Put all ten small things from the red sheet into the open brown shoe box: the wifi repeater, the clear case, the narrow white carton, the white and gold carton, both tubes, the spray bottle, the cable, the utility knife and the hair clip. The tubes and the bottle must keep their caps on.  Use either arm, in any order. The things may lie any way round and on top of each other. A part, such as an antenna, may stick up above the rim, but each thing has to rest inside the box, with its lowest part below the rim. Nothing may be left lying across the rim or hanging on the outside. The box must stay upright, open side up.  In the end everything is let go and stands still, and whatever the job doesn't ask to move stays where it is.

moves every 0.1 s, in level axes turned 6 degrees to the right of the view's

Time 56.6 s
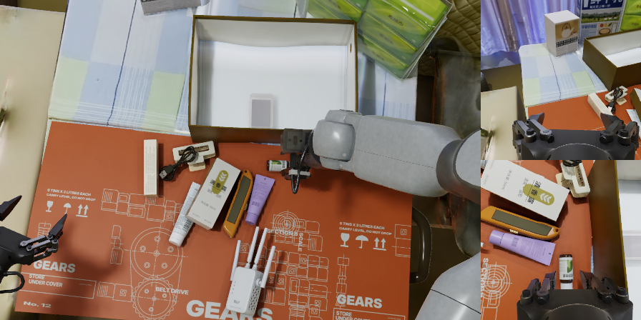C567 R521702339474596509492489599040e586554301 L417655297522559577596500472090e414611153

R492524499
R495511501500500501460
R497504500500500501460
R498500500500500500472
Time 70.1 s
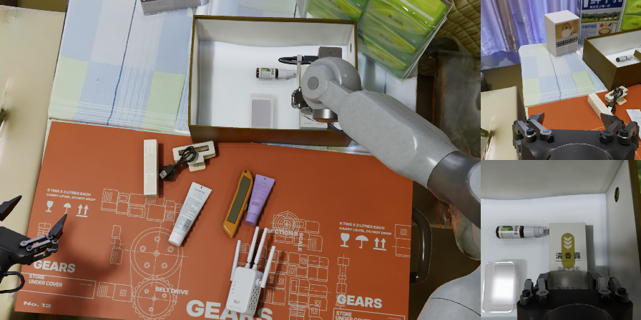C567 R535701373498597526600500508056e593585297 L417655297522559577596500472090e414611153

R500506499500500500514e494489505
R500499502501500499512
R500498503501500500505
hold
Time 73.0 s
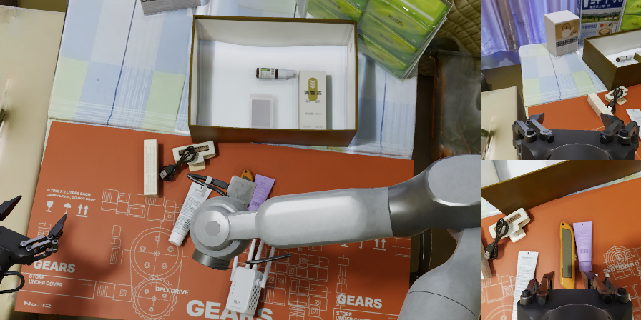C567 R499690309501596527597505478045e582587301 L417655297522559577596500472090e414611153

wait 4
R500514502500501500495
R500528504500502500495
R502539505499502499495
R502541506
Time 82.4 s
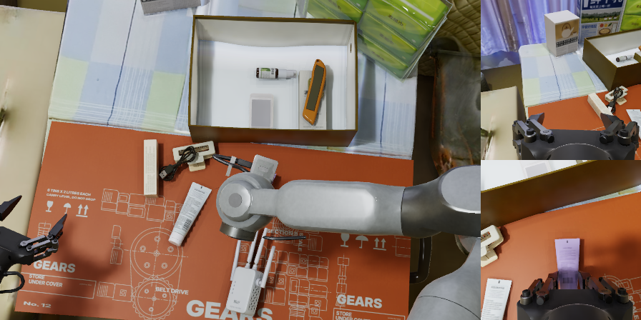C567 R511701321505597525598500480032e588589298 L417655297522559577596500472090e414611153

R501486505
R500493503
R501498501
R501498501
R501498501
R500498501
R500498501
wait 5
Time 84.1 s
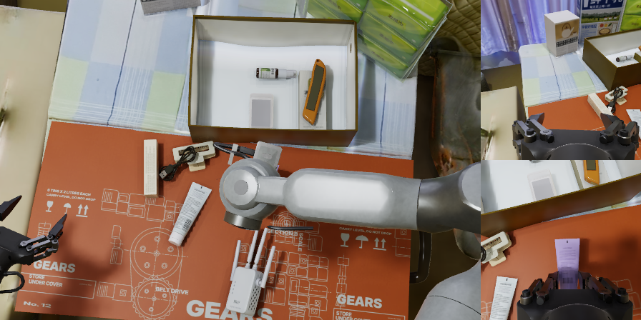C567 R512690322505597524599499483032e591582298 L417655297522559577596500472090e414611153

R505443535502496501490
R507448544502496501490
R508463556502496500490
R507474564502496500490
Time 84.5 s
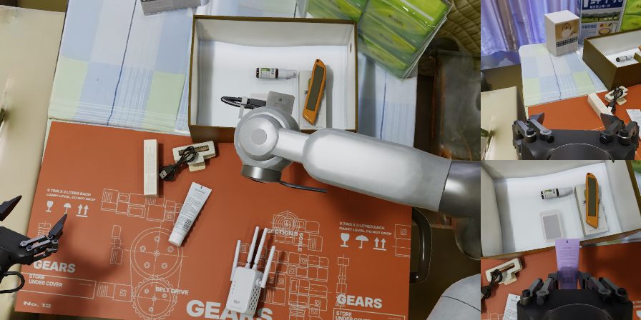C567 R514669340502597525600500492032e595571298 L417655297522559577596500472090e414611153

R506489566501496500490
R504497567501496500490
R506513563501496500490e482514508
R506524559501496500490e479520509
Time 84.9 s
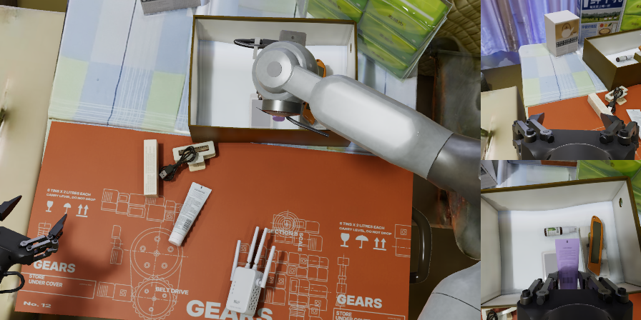C567 R517670366500596527600500500032e590571300 L417655297522559577596500472090e414611153

R508545537499497500490
R508556521499496500490
R509559502499496499490
R509555493499496499490
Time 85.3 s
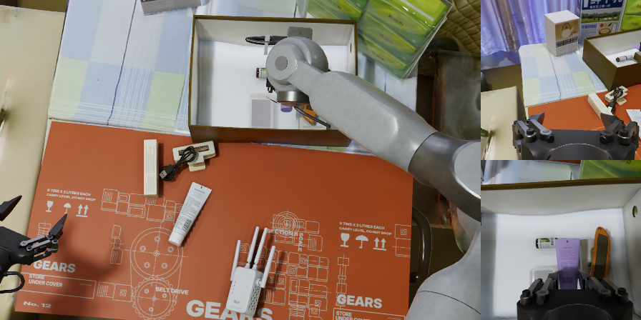C567 R520688375498596527600500506032e585580301 L417655297522559577596500472090e414611153

R504545491499497500490
R504538492e491507502
R502528496e489501504
R502520499
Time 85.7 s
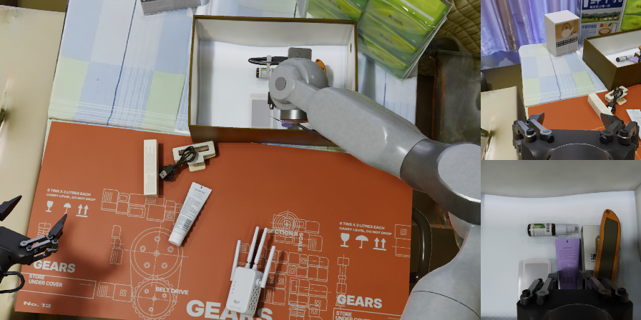C567 R521701372497597526600501507032e584584301 L417655297522559577596500472090e414611153

R501510502500500499514
R500508499500500499509
R499505498500500500508
R499504498e497497502
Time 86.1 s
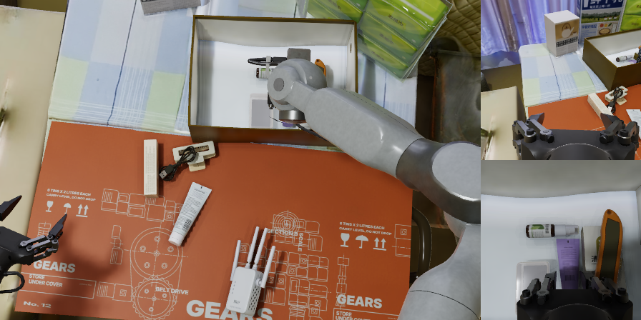C567 R521703373498596526600501507039e582584302 L417655297522559577596500472090e414611153

R500503498e497497502
R501502499
hold
hold
R504488497
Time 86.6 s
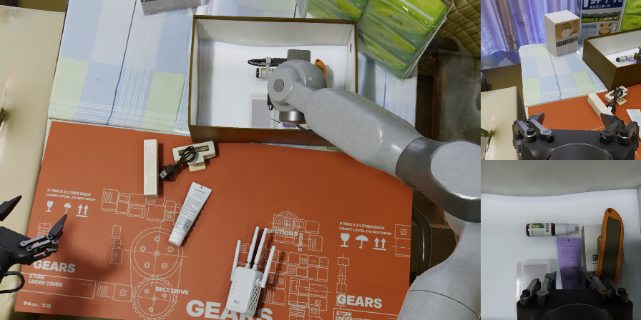C567 R521704373498596526600501507039e582584302 L417655297522559577596500472090e414611153

R508474494500499499500
R520456494
R530446493 Le488487498
R540445487e544459480 Le484484498
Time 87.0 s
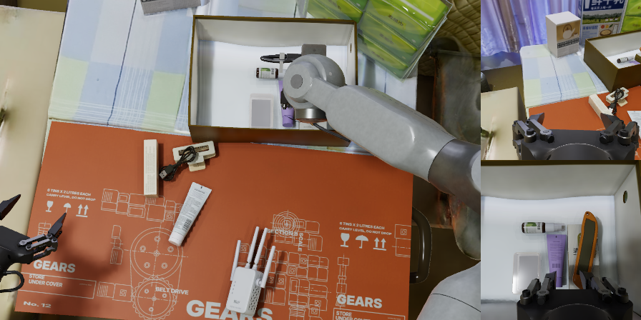C567 R529687368498597525600500508039e594573298 L417655298522559578596500473090e411609154

R543448481e546459474 L501502498
R547456472 L507504507494499500460
R548462466 L512507515489497500460
R549472458 L524507529485495501460e381445575
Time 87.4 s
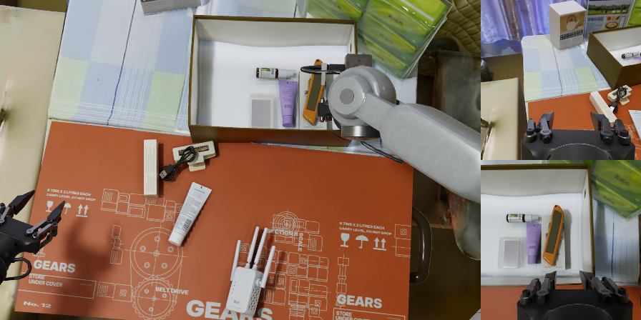C567 R546671356498597526600499509039e612561285 L419656302519566573597497478054e397604163

R548477455 L529517529478495502479e370433619
R547482453e543487445 L536529532472492503491e383425672
R545485454e539490442 L539537536467490505500e421326767
R539487461 L535547535465487509500e480314788
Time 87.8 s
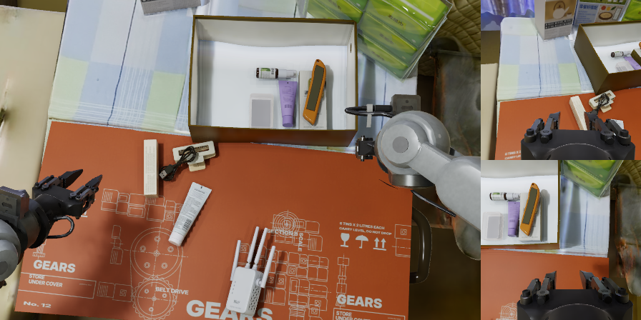C567 R561665340498597526600499509039e627557267 L434658314524574563597486480040e365587197

R533489468 L521561533461480516500e537337778
R525492477 L519570535464477519500e577387747
R519495484 L534569538470477517500e599443709
R510498492e504496487 L546561533479482513500e594489654
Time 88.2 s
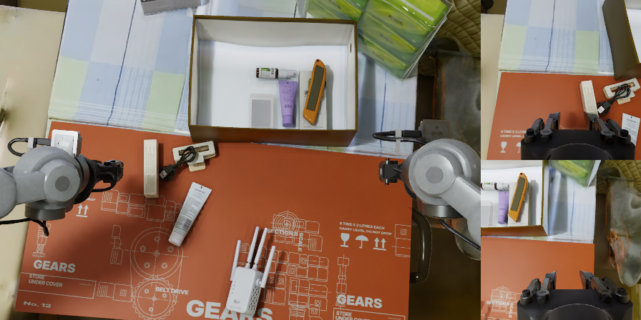C567 R571661330498597526600500508039e634559251 L439673323506593536600493501040e371550262

R504500497e500492497 L548550524487487507500e573520597
L529530513496494502500
L508517509499495501500
L506508503
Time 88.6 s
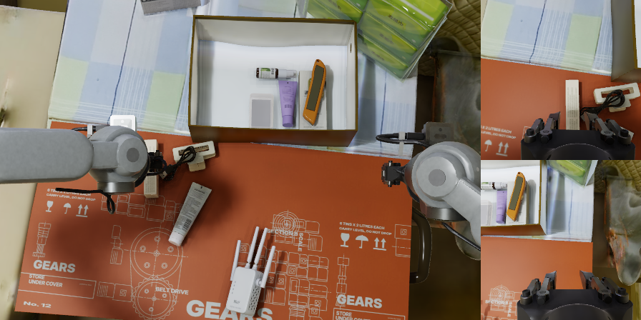C567 R572661329498597526600500508039e634557250 L453688329496597525599500514040e391556289

L502503503e498508500
Le496506497
hold
hold
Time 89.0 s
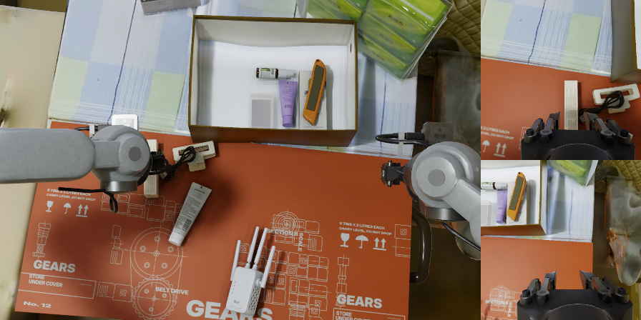C567 R572661329498597526600500508039e634557250 L453689329496597525599500515040e391559289

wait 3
L499513505
L498526511
L498536512
L497538511e507531506
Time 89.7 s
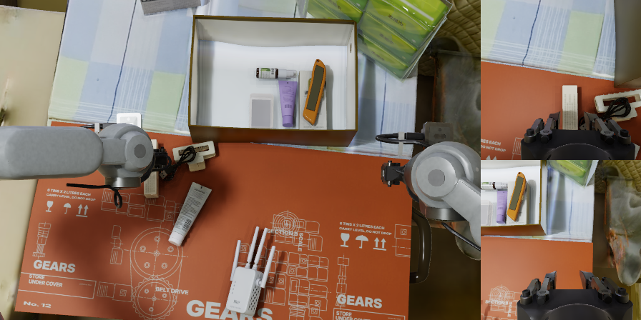C567 R572661330498597526600500508039e634557251 L453699333497597526599500514040e394564291

L496531507e504527503
L498522505
L500509504501500500460
L501503502501500500460
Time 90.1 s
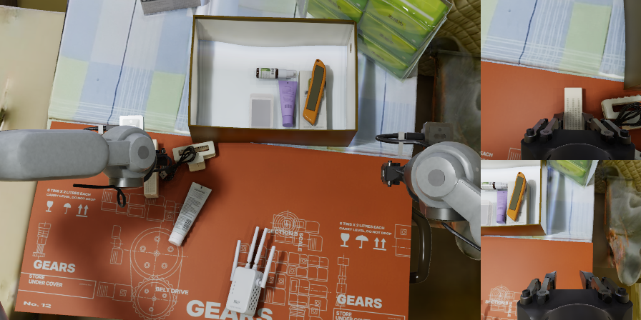C567 R572661330498597526600500508039e634557251 L452706335496597526599500515027e395571292

L501500501500500500472
L501500500500500500476
L501500500500500500476
L501500500500500500476
L500488498
L499475497
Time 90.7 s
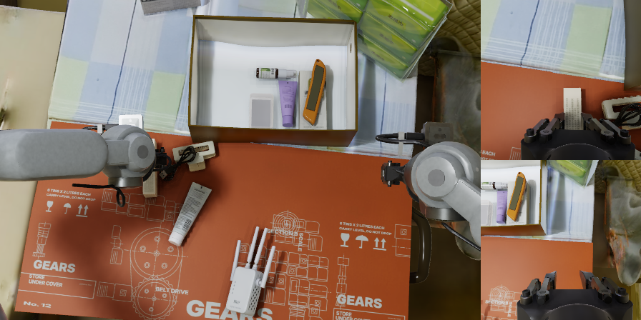C567 R572661330498597526600500508039e634557251 L451703335495597526599501515025e394570292

L500473497
L502478497
L502488497e491499493
L502495499e494503495
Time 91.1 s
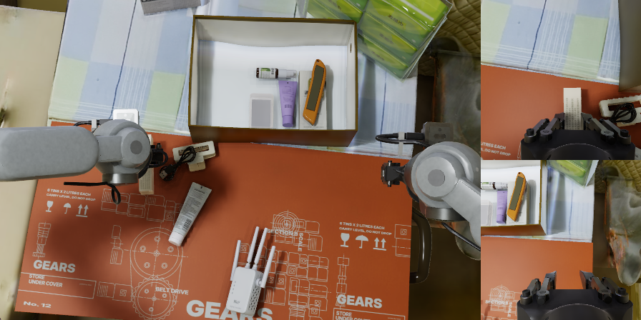C567 R572661330498597526600500508039e634557251 L451696335495596526599501515025e391566289

L502500498
L502500498
L502500499
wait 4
L503486504
L505472508500501501490
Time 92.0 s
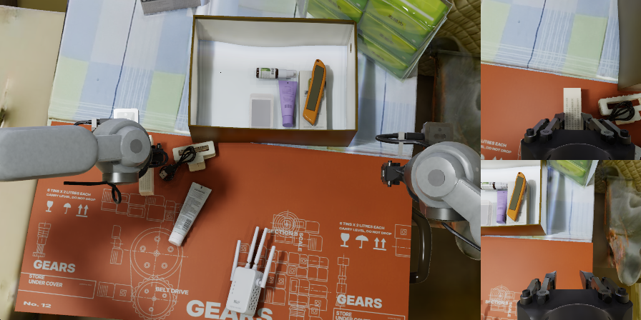C567 R572661330498597526600500508039e634557251 L451695334495597525599501515025e390566289

L513458526500502503490
L519453538500502504490
L525452551502501504490e521494515
L524456553501501504490e523502516
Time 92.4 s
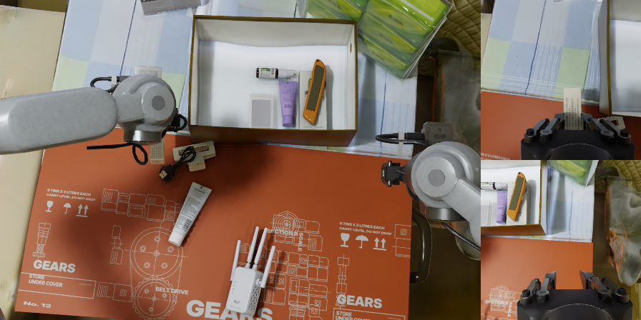C567 R572661330498597526600500508039e634557251 L459676349490596524599508511025e398559294

L532468552500501503490
L537474555501500504490
L540491554501500504490e554520526
L542504553500500504490e559533523
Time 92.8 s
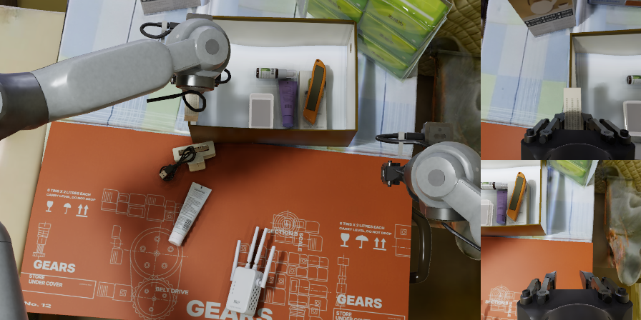C567 R572661330498597526600500508039e634557251 L475668369485596525599513509025e416563303

L532533534499500504490
L523549522500500504490
L506557503499500505490
L498553494499500504490e517538498
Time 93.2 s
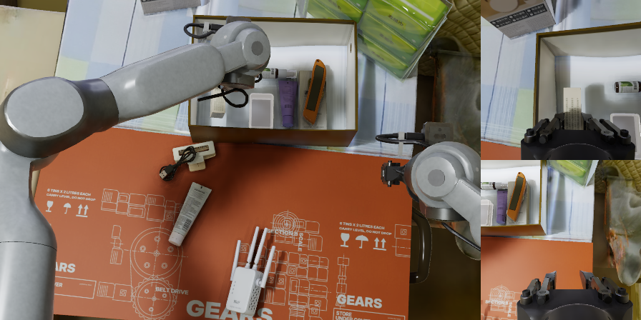C567 R572661330498597526600500508039e634557251 L483686375480595525598519507025e434577307

L494544492500499503490e507532496
L496538492
L499526497
L496520499
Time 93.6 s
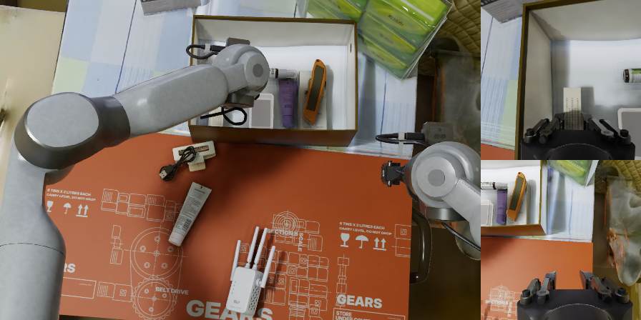C567 R572661330498597526600500508039e634557251 L482700373479595524598520508025e436587306

L496511501500500501514
L498506501500500501513
L499501501500500500512
hold
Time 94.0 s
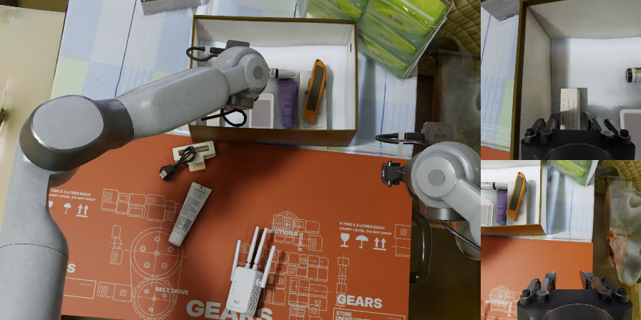C567 R572661330498597526600500508039e634557251 L482702373478595524598520508037e437588306

hold
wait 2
L501488496
L503475492
L507458484501503499500
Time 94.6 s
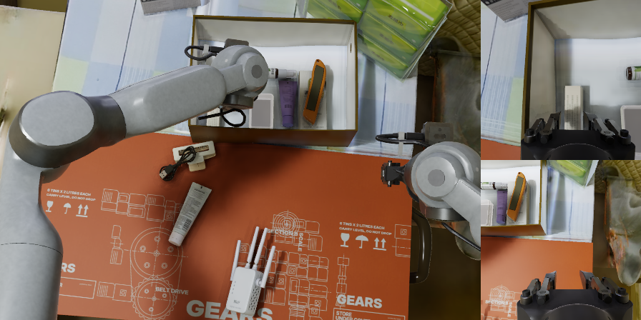C567 R572661330498597526600500508039e634557251 L481698371478595523597521508038e435585306

L508448477500506497500
L506445468500508495500
L503446464500509495500
L499463450499510495521
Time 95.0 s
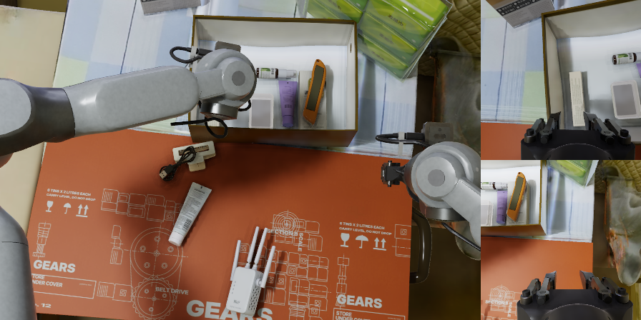C567 R572661330498597526600500508039e634557251 L482677360484595525599517500038e419572305

L497477442499510495521
L493497435499509495515
L493508435500509496500
L491518433499510496500
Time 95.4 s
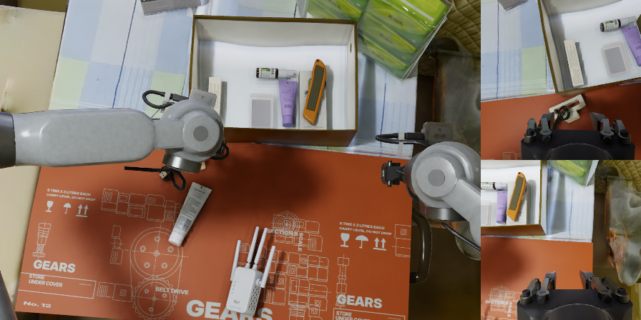C567 R572661330498597526600500508039e634557251 L478674335495596527599509486058e401569296

L493520433498510495500
L492521437498509496500e477502484
L493521440498508496500e482500487
L493520451499507497500
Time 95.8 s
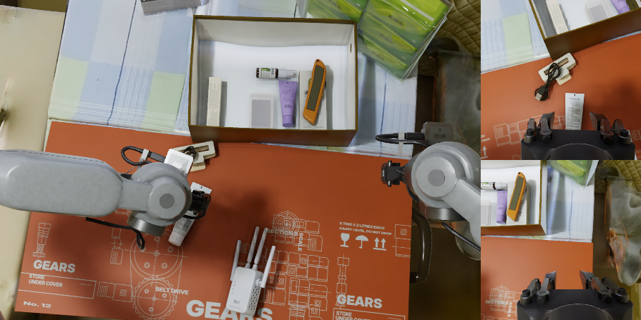C567 R572661330498597526600500508039e634557251 L476682312504596526597503474058e392571290

L494521460499506497500
L498519473498504498500
L498517482498502499500e503499503
L499509494e505495505
